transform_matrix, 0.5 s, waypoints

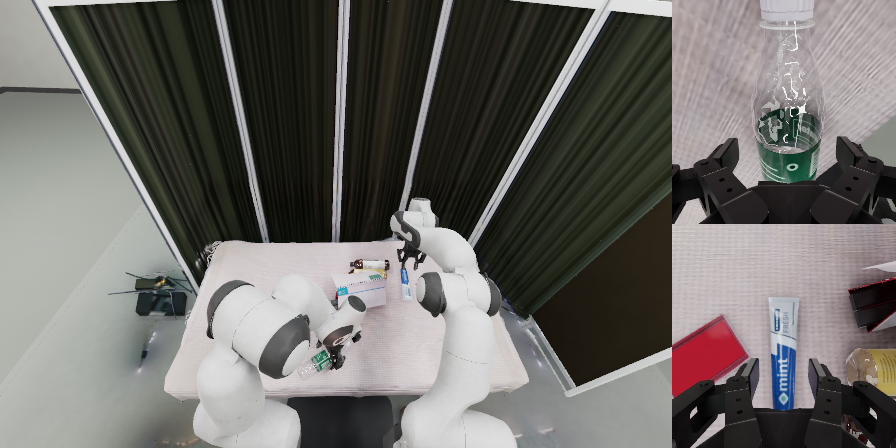R 652 -281 121, -37 0 -93, -1 100 1, 44. L 262 86 46, -21 31 -93, -82 -58 -1, 85. Camera -111 48 1163, 70 2 -72, 4 -100 2
right matrix: -0.928 -0.015 -0.372 0.652 -0.016 1.000 0.001 -0.281 0.372 0.007 -0.928 0.121; gripper: 0.044
left matrix: 0.538 -0.817 -0.207 0.262 -0.754 -0.576 0.315 0.086 -0.377 -0.013 -0.926 0.046; gripper: 0.085

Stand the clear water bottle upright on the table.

right matrix: -0.926 -0.019 -0.377 0.652 -0.018 1.000 -0.005 -0.281 0.377 0.002 -0.926 0.121
left matrix: 0.546 -0.809 -0.217 0.260 -0.752 -0.588 0.299 0.086 -0.370 0.000 -0.929 0.027
